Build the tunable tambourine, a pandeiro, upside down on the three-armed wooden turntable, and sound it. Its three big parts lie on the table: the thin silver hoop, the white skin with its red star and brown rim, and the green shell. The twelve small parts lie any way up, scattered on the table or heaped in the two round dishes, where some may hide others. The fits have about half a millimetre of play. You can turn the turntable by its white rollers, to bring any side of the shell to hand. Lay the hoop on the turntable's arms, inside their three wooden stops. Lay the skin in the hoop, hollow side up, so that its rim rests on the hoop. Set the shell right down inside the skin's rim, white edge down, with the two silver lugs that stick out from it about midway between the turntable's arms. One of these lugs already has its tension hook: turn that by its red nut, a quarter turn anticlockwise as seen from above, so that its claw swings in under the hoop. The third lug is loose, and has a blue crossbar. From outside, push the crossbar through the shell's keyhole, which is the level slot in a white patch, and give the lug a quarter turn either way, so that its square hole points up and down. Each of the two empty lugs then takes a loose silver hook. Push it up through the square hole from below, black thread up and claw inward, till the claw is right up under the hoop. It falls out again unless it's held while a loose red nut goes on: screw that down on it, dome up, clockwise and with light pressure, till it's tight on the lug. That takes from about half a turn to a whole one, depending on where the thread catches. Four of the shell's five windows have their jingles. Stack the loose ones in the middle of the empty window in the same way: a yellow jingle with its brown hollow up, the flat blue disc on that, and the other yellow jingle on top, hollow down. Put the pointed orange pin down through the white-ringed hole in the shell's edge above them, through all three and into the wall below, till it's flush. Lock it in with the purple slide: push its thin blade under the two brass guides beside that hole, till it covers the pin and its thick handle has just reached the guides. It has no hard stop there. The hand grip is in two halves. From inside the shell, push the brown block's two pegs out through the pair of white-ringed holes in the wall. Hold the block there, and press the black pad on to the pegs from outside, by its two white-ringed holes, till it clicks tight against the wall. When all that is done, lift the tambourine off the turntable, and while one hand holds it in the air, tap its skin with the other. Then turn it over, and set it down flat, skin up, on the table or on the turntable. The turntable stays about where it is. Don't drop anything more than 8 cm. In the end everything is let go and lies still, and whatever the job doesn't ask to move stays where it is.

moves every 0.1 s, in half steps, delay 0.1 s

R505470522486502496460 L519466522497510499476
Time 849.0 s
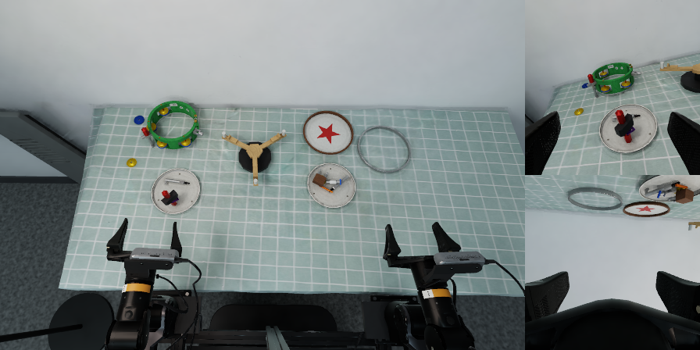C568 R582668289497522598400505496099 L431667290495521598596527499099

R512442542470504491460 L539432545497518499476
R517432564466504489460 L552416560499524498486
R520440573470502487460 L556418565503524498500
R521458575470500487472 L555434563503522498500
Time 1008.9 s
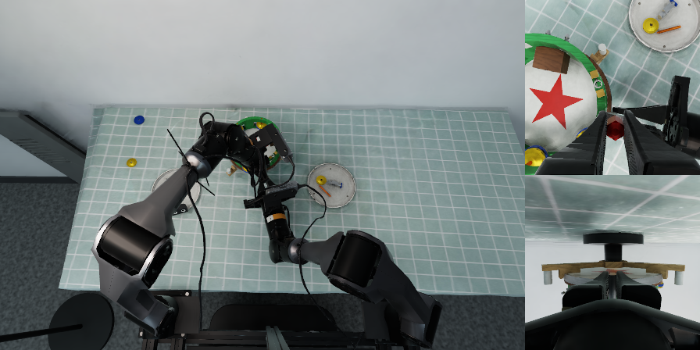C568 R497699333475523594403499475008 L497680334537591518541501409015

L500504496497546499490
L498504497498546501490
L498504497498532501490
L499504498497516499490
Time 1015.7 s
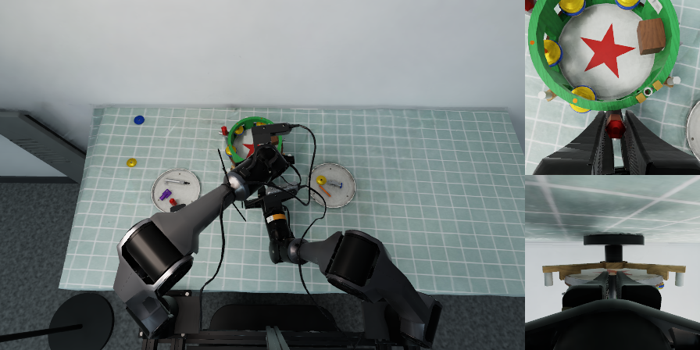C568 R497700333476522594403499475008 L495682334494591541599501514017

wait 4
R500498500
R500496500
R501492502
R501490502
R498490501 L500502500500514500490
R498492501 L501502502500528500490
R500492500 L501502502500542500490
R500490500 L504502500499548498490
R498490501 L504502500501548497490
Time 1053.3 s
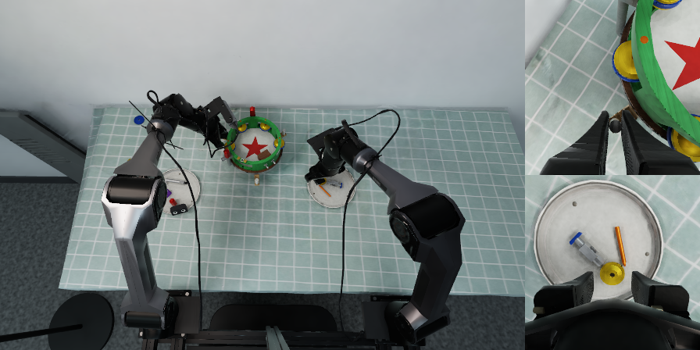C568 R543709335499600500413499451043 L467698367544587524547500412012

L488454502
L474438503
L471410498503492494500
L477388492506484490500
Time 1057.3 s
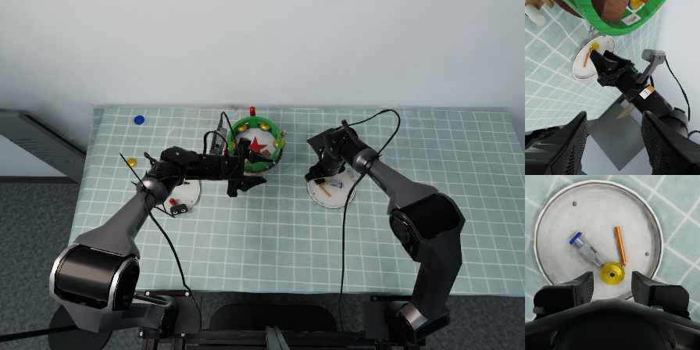C568 R543709335499600500413499451043 L499668323583552519526433569049

L516518480486500496500
L516518480486500496500
L516520480485498497500
L516522480485500497500
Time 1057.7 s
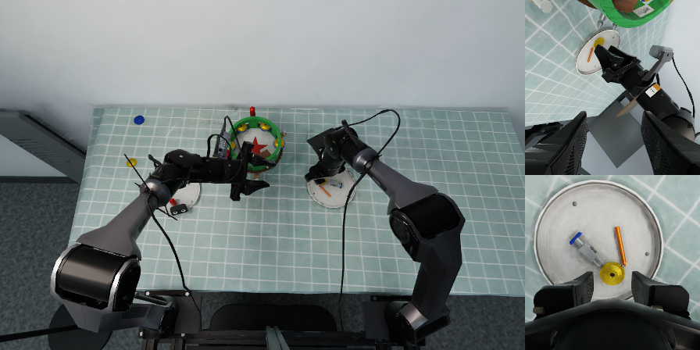C568 R543709335499600500413499451043 L501669321584552517526435571049

L514520483487498498500
L509518488490498499500
L508514489492498498500
L507512492493500499500
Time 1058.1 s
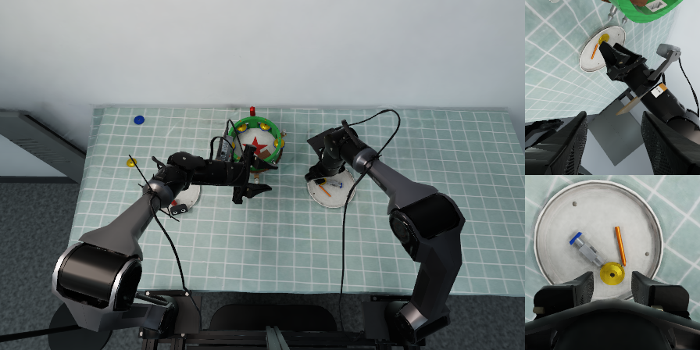C568 R543709335499600500413499451043 L502670319584552516526437574049

L505512493493500499500
L505510493493500499500
L503510494
L503506494
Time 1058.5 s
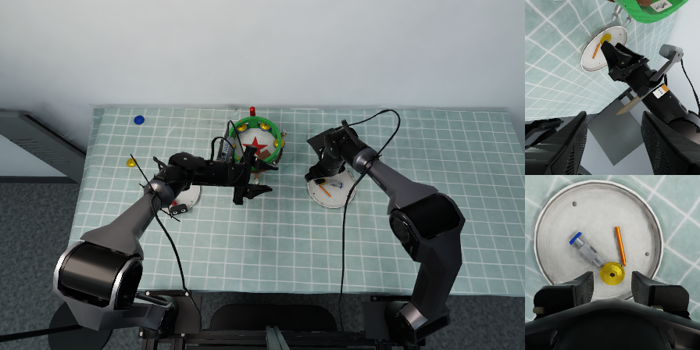C568 R543709335499600500413499451043 L502671319584553515525439575049

L503504496
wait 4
R501506502
R501512502
R502518503
R503524501500502500500
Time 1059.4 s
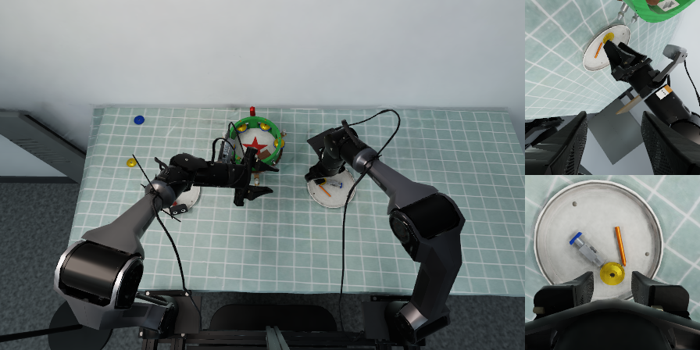C568 R543709335499600500413499451043 L503672318584553514525440576049

R503526501
R503522501
R504524500
R503524498
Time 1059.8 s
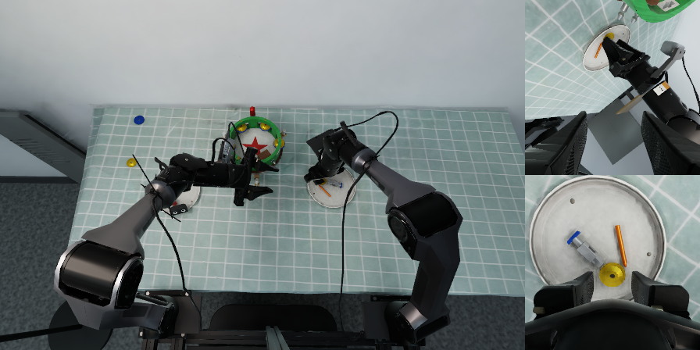C568 R542711335499600500413499451043 L503672318584553514525440576049

R505524497
R505524497
R505522497
R505520497
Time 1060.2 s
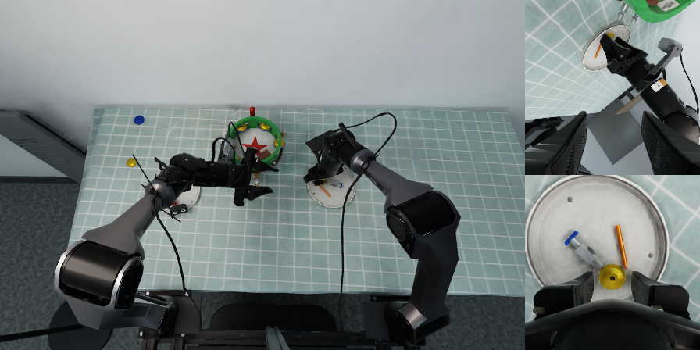C568 R542713335499600500413499451043 L503672318584553514525440576049

R505520497
R505520497
R505518497
R505514497
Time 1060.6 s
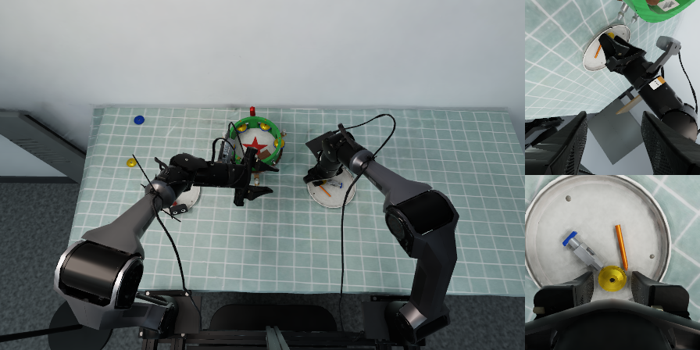C568 R542714336499600500413499451043 L503672318584553514525440576049

R505514497
R505516497
R500500500
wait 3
R503500498500500500492
R506500494499498498492
R504500495499498498460
R504500495497498499464
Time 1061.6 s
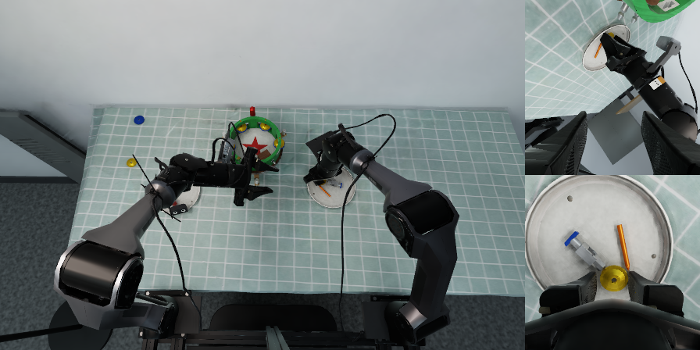C568 R543714336499600501412499452033 L503672318584553514525440576049

R503500494498500501470
R502500495498500501470
R503500496500500500470
R503500494
R503500494
R503500494
R503500496
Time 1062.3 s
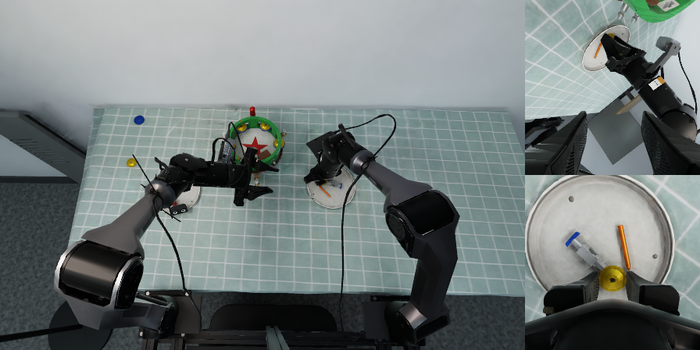C568 R543714335499600500412499452031 L503672318584553514525440576049

hold
hold
hold
R500478500503500501490
R497458499507502501490
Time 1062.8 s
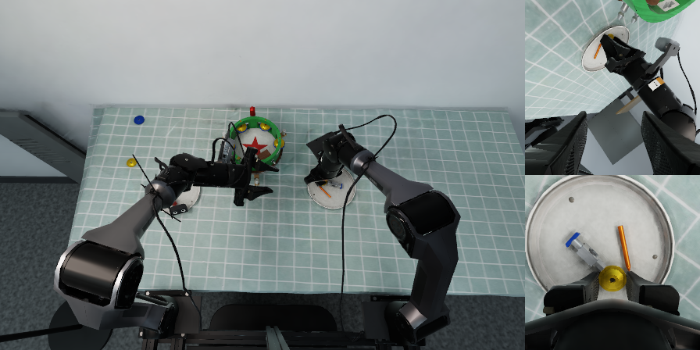C568 R543714335499600500412499452031 L503672318584553514525440576049

R493446499523506504490
R489440501536510507490
R483442503545512512490
R474442503551512518490
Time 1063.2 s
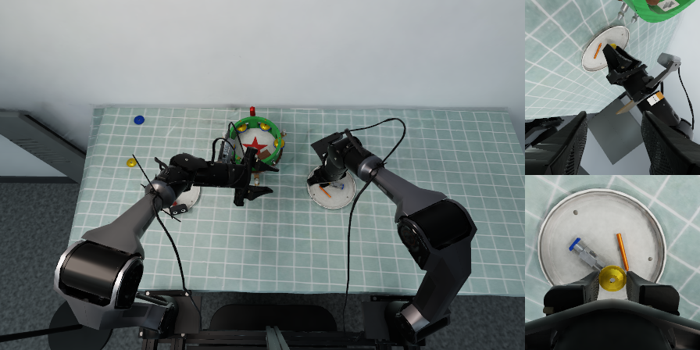C568 R544708332498600509410502456031 L503672318584553514525440576049

R466440501549508523490
R462438498549506526490
R458434494546504529490
R456434490544502535490
